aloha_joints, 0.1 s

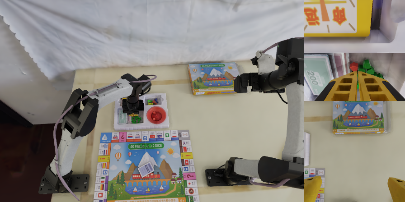R joints -13 76 97 -84 -6 -11, 268 -395 320, 47 0 -88, 0 -100 -1, 94. L joints -42 133 106 -68 0 -43, 317 64 30, -6 6 -100, 2 -100 -6, 0. Camera -116 -10 874, 51 -2 -86, -4 -100 0
[-0.739, 2.324, 1.858, -1.188, 0.004, -0.752, 0.00, -0.229, 1.319, 1.689, -1.467, -0.101, -0.194, 1.00]

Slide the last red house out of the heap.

[-0.724, 2.288, 1.842, -1.184, 0.008, -0.728, 0.00, -0.229, 1.319, 1.689, -1.467, -0.101, -0.194, 1.00]
